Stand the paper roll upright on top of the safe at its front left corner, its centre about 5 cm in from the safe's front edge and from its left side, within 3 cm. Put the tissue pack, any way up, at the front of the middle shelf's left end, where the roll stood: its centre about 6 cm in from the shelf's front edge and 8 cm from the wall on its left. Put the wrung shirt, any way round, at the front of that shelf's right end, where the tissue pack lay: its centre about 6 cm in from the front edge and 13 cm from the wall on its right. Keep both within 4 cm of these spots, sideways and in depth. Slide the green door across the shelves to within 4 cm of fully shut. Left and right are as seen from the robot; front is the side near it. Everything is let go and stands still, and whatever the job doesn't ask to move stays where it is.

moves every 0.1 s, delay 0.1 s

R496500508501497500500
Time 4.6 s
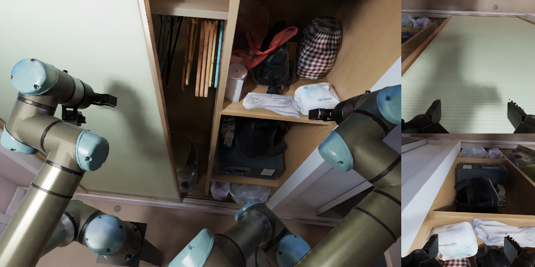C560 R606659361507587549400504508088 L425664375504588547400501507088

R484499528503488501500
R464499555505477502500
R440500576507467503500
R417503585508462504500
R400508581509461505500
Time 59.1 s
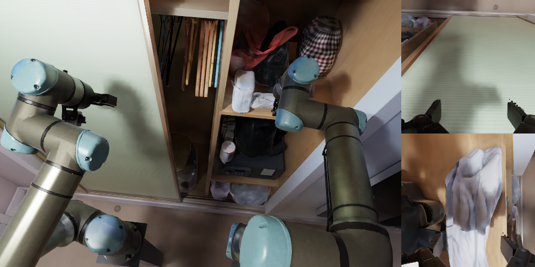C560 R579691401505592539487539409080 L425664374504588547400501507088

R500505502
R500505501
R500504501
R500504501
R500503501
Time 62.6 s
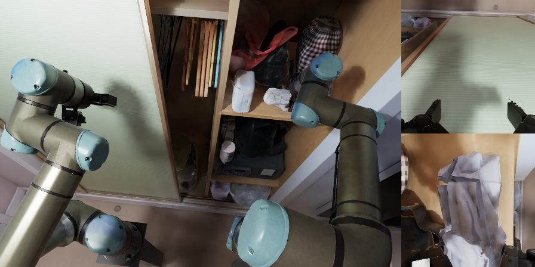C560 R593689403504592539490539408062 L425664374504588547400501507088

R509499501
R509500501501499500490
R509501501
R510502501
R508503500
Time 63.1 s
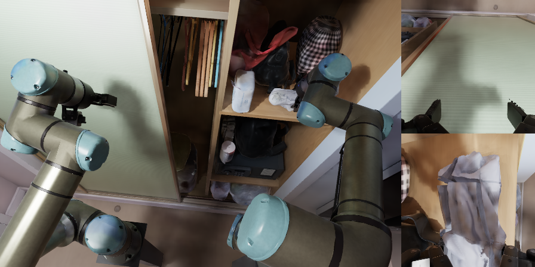C560 R598690403503592539491539408062 L425664374504588547400501507088

R507504500
R506504500
R505504501
R504503501
R503503501
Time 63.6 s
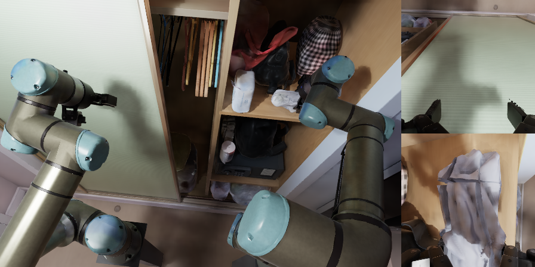C560 R601691403503592539491539408062 L425664374504588547400501507088

R503503501
R503503500
R503503500
R502503500
R502502501
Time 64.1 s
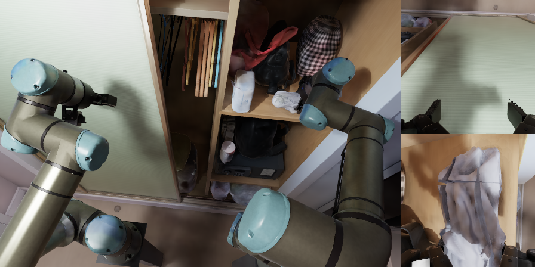C560 R602693403503592539491539408062 L425664374504588547400501507088

R502502501
R502502501
R501502500
R501502500
R502502500
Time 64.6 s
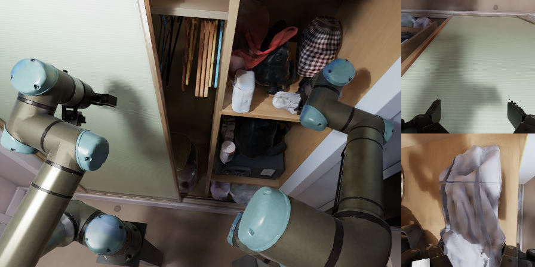C560 R603694403503592539491539408062 L425664374504588547400501507088

R502502501
R502502501
R501502501
R502502500
R502503500
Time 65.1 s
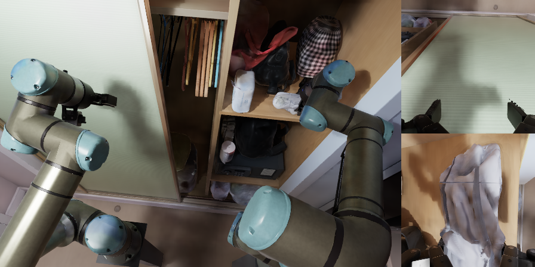C560 R603695403503592539491539408062 L425664374504588547400501507088

R502503500
R501502500
hold
hold
hold
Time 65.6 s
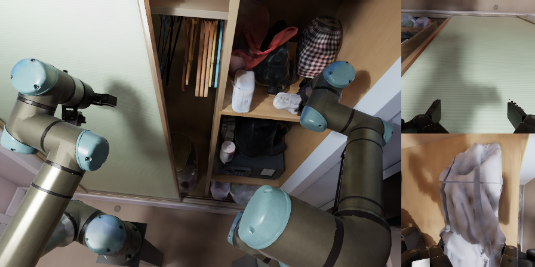C560 R604695403503592539491539409062 L425664374504588547400501507088

hold
R500501500500499500517
R500500500500499500517
R500500500500500500517
R500500500500500500513
R500495498
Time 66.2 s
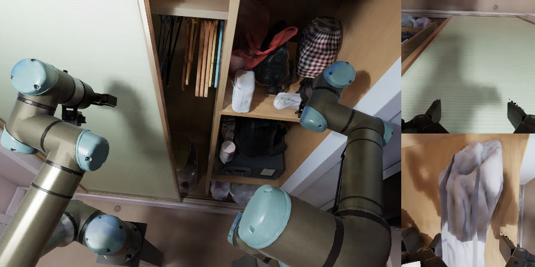C560 R604696403503592539491539408078 L425664374504588547400501507088

R499492497
R499487495
R499486496
R500484495
R500485495
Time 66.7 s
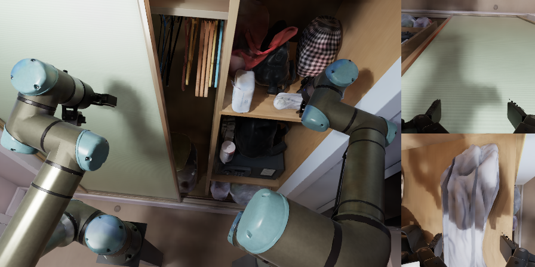C560 R603692401503592539492539408079 L425664374504588547400501507088

R500484495
R499485495
R500485495
R500485494
R500486495
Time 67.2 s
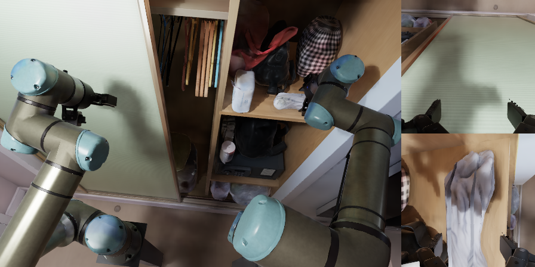C560 R603686399503592539492539408079 L425664374504588547400501507088

R499487496
R500491498
R500495499
R500498500
R500498500
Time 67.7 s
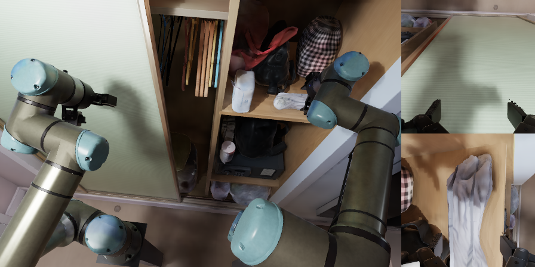C560 R603683397503592539492539408079 L425664374504588547400501507088

R500498500
R500498500
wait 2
R502495493
R508486473499501500500
R512475445498503500500
R511468422497504501500
R503468410497504502500
R492473410497504502500
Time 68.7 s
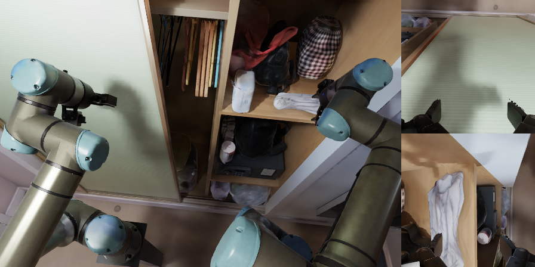C560 R607673376504593537488537408079 L425664374504588547400501507088

R482482420498504502500
R478489437499503502500
R483496461
R492499483
R498501496
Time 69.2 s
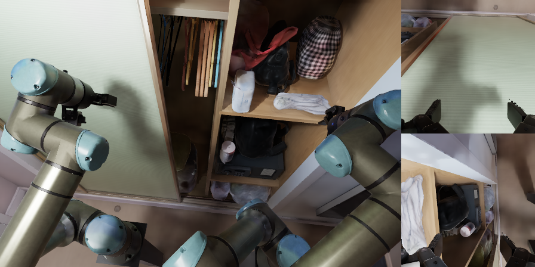C560 R600666347503594535483535408079 L425664374504588547400501507088

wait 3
L497500500
L489502500499500501500
L477504500498499502500
L465506499496499502500
L455506497495498502500
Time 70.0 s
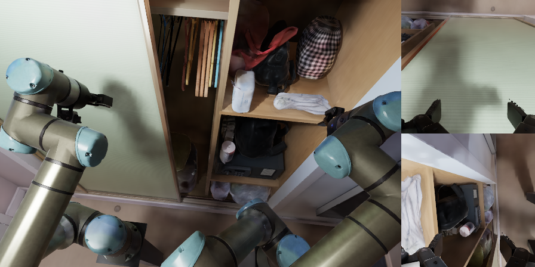C560 R600666346503594534483534408079 L419665374502589546400499507088

L446507493495498502500
L440508489495498501500
L436509485496499500500
L434509482496498500500
L434509477497498500500
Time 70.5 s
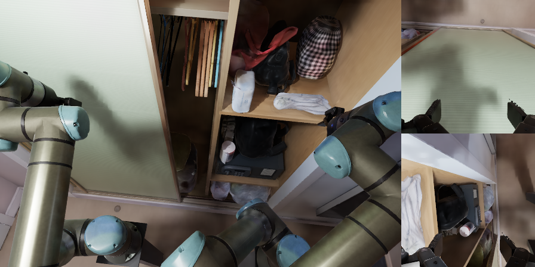C560 R600666346503594534483534408079 L393669370500592539400498504088

L437508474
L442507471500498498500
L449505472
L457504474
L468503480500499500500
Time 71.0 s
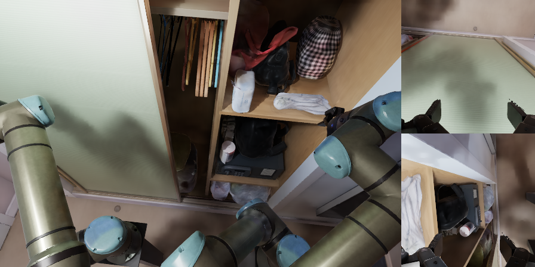C560 R600666346503594534483534408079 L366672358500593537400499501088

L480502487
L492501494
L498500498
hold
hold
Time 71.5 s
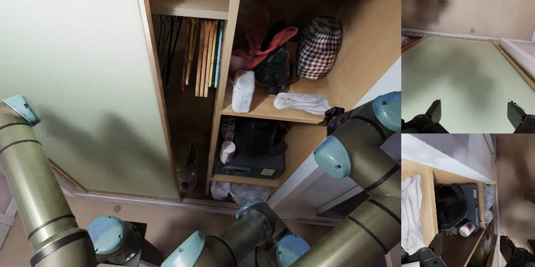C560 R600666346503594534483534408079 L359673353500593537400499500088

hold
L496498504501500499500
L485491515504500498500
L467483531507500497500
L446477544511499497500
L427476551513499497500
L410479552515499498500
